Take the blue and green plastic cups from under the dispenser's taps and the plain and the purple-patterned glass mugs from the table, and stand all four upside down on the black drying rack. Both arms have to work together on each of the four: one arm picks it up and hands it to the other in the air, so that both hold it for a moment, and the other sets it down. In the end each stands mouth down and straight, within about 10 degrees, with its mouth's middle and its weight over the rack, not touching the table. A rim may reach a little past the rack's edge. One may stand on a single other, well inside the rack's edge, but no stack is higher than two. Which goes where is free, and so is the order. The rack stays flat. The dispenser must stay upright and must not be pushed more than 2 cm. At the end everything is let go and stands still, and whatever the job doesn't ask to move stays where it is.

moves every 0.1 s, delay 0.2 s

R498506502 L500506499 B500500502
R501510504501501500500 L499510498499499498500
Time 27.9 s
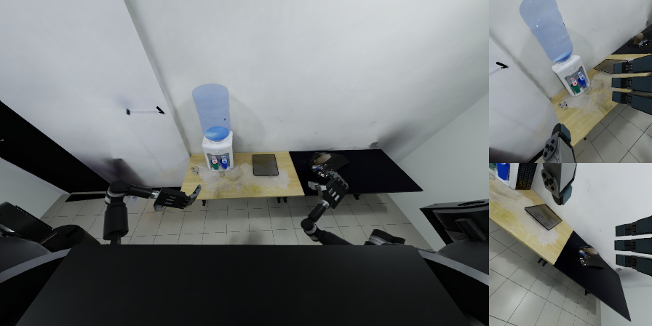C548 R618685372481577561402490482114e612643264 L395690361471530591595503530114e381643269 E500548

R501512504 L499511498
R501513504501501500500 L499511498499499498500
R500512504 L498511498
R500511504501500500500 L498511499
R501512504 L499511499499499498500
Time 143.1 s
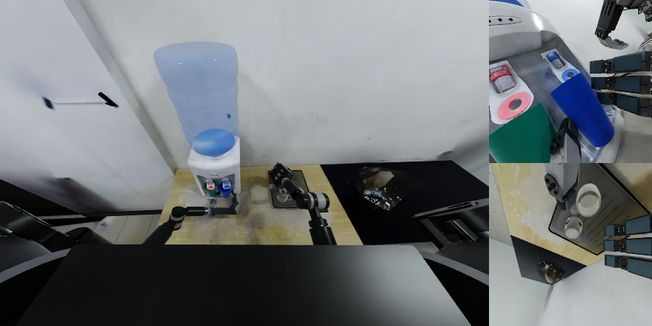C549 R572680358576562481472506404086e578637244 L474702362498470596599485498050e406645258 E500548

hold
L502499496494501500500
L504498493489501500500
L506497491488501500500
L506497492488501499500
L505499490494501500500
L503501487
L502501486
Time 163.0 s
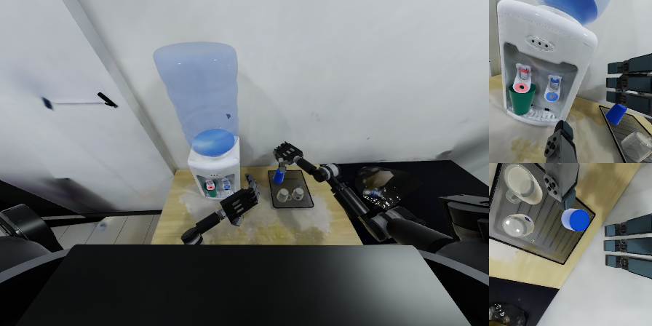C549 R571676396533594492477499403088e631637286 L495671340461550577550441563101e415638229 E500548

L454546503510510529500e482506505
L454545501508511528500e483505505
L456541499506510525500e485504504
L461535498504508520500e487503503
L470526498501506515500e490502503
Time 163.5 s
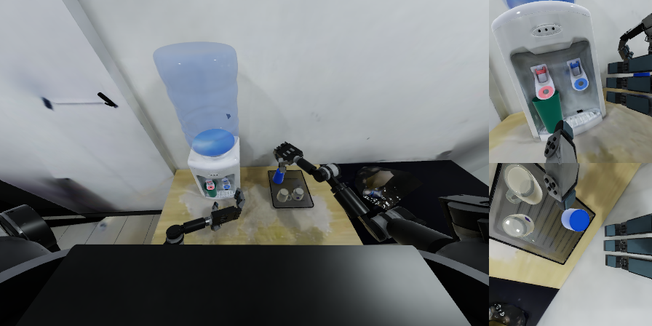C549 R571676396533594492477499403088e631637286 L471694342460510591585466541102e405641231 E500548

L482515499500504509500e494501502
L493506500501501504500e498501501
hold
hold
hold
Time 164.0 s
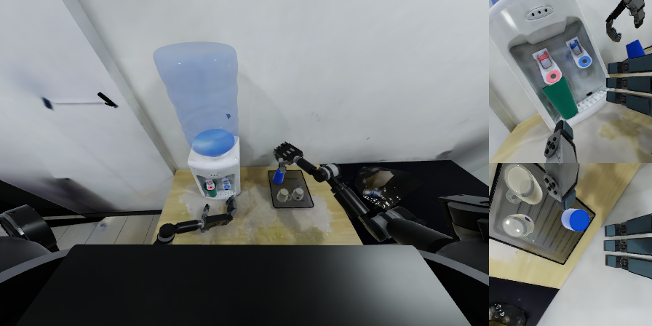C549 R571676396533594492477499403088e631637286 L459704342466499594593483533102e401642233 E500548

hold
L498501505500500500488
L495501510500500500488
L494501513
L494501513
L494500513
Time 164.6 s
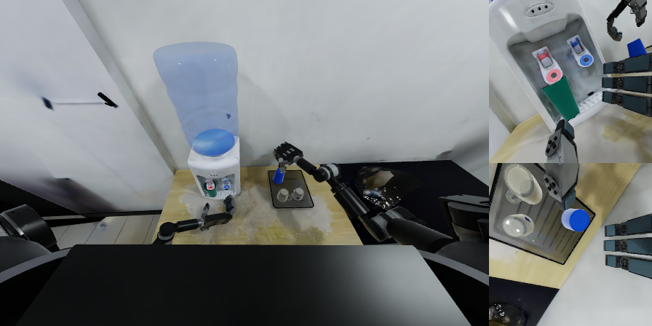C549 R571676396533594492477499403088e631637286 L459704344466499594593483533090e401642234 E500548

L494500512500501499500
L495500510
L496500511500500500490
L496500513500500500490
L495500512
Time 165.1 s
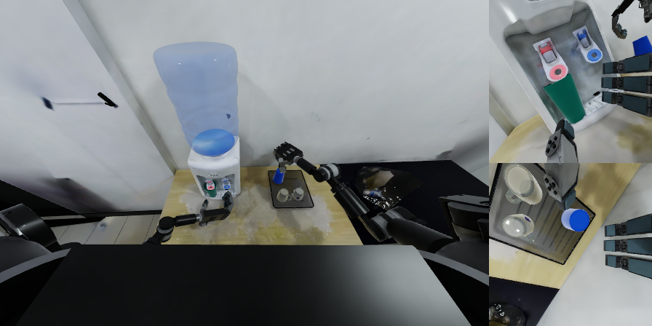C549 R571676396533594492477499403088e631637286 L456705350467500594593482532089e399644240 E500548

L496500510
L496500510
L497500509
L497500508
L497500507
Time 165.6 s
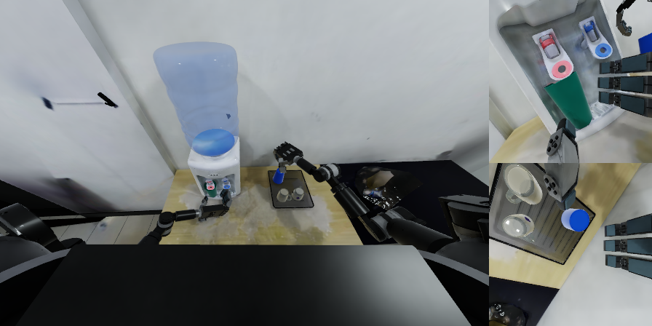C549 R571676396533594492477499403088e631637286 L453705356467500594593482532078e399645245 E500548

L497500507
L498500506
L499500505
L499500504
L498500504
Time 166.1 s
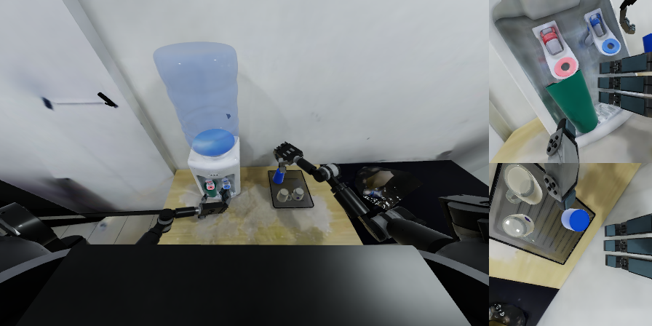C549 R571676396533594492477499403088e631637286 L452705360467500594593482532078e398645249 E500548

L498501504
L499501504
L499500503
L499500503
L499500503
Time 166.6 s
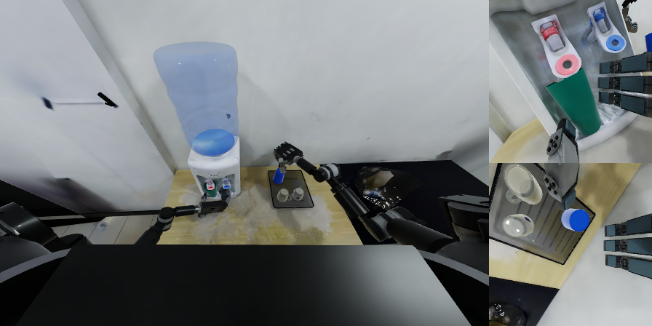C549 R571676396533594492477499403088e631637286 L451705362467500594593482532078e398646251 E500548

hold
L499500501
L499501502
L499500503
L499500502
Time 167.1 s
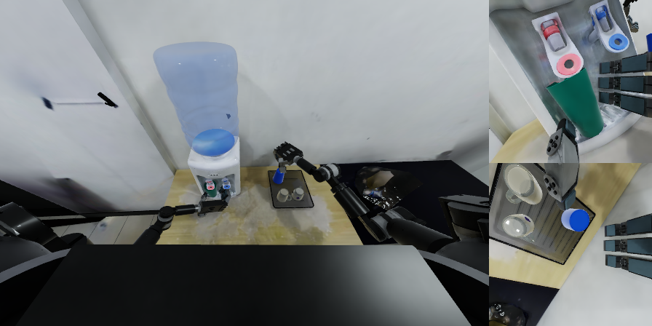C549 R571676396533594492477499403088e631637286 L451705363467500594593482532078e398646252 E500548

L499500502
L499500502
L499501502
L500501502
L500500503
